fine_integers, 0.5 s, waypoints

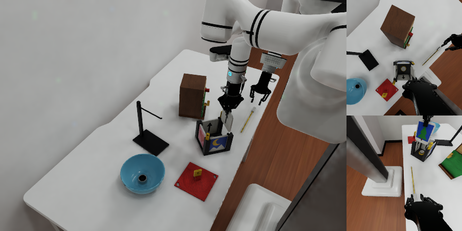R 189 -289 55, 0 50 -87, 100 1 1, 31. L 237 -24 172, -1 0 -100, -69 -72 0, 5. Camera 53 686 799, 37 -63 -68, -85 -52 1
18861,-28877,5502,-19166,-19436,-5173,3066,23700,-2386,17191,-29132,11709,99,485

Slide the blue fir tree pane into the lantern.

18778,-28849,5463,-19167,-19436,-5169,3112,23800,-3307,16574,-29171,11724,67,0
